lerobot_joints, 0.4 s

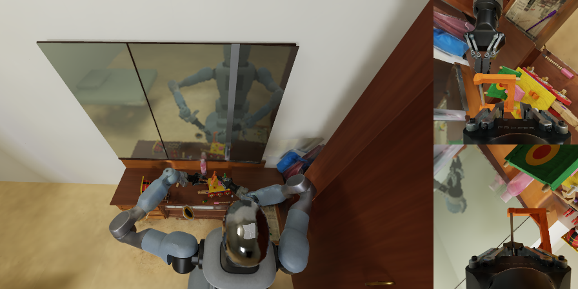R joints 29 64 -110 97 -147 -21 -51, 532 101 242, 58 82 0, -57 40 -72, 4. L joints 10 -22 28 -96 -1 -30 44, 507 174 219, 28 -72 -64, -57 41 -71, 27. Camera -124 76 1340, 66 2 -75, 3 -100 0
{"right_j1.pos": 29.0, "right_j2.pos": 64.1, "right_j3.pos": -110.2, "right_j4.pos": 97.0, "right_j5.pos": -147.2, "right_j6.pos": -21.3, "right_j7.pos": -50.6, "right_grip.pos": 4, "left_j1.pos": 10.2, "left_j2.pos": -22.4, "left_j3.pos": 28.0, "left_j4.pos": -95.5, "left_j5.pos": -0.9, "left_j6.pos": -29.7, "left_j7.pos": 44.3, "left_grip.pos": 26}

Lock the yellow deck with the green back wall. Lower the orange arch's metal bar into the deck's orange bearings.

{"right_j1.pos": 29.0, "right_j2.pos": 64.1, "right_j3.pos": -110.2, "right_j4.pos": 97.0, "right_j5.pos": -147.2, "right_j6.pos": -21.3, "right_j7.pos": -50.6, "right_grip.pos": 0, "left_j1.pos": 11.2, "left_j2.pos": -26.1, "left_j3.pos": 28.8, "left_j4.pos": -95.1, "left_j5.pos": 2.0, "left_j6.pos": -26.9, "left_j7.pos": 42.2, "left_grip.pos": 26}
